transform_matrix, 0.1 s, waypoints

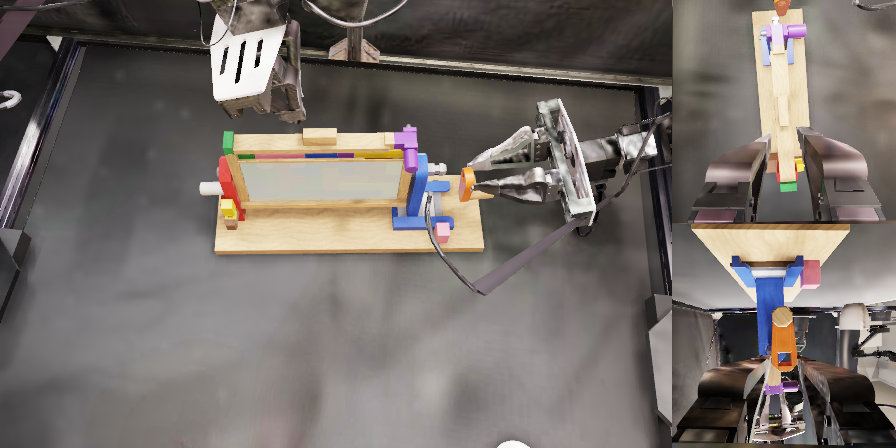R 184 -164 112, -19 95 -25, -98 -19 3, 22. L 172 39 240, -1 -31 -95, -100 -4 2, 20. Camera -168 -42 699, 42 5 -90, 11 -99 -1
right matrix: 0.017 -0.982 -0.189 0.184 -0.249 -0.187 0.950 -0.164 -0.968 0.031 -0.247 0.112; gripper: 0.022
left matrix: 0.049 -0.999 -0.006 0.172 -0.949 -0.045 -0.312 0.039 0.311 0.021 -0.950 0.240; gripper: 0.020

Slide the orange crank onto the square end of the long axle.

right matrix: 0.001 -0.993 -0.118 0.191 -0.196 -0.116 0.974 -0.155 -0.981 0.022 -0.195 0.113; gripper: 0.000
left matrix: 0.052 -0.999 -0.003 0.172 -0.947 -0.048 -0.316 0.039 0.316 0.019 -0.949 0.240; gripper: 0.021
